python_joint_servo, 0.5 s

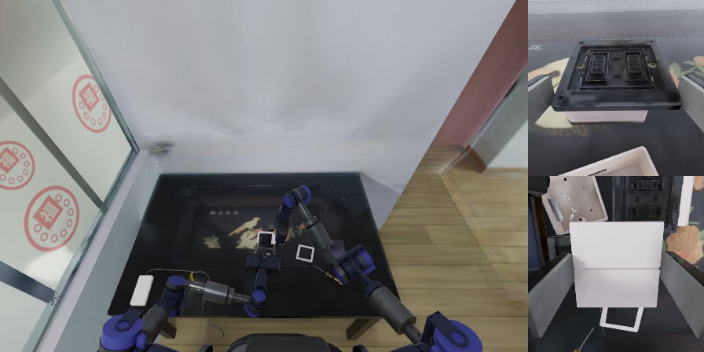R joints 161 -98 -102 -50 19 114 -49, 547 -8 175, 1 14 -99, 100 -8 0, 59. L joints 43 81 4 -86 21 88 -104, 549 53 77, 92 -8 -37, -9 -100 0, 84. Camera -83 25 1316, 67 3 -74, 1 -100 -3
right.servo_j([2.807, -1.710, -1.777, -0.870, 0.330, 1.987, -0.863])
right.gripper.move(0.059)
left.servo_j([0.754, 1.415, 0.072, -1.502, 0.364, 1.543, -1.821])
left.gripper.move(0.084)

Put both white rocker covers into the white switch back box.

right.servo_j([2.804, -1.701, -1.728, -0.935, 0.291, 2.054, -0.889])
right.gripper.move(0.045)
left.servo_j([0.744, 1.408, 0.067, -1.488, 0.355, 1.525, -1.819])
left.gripper.move(0.068)
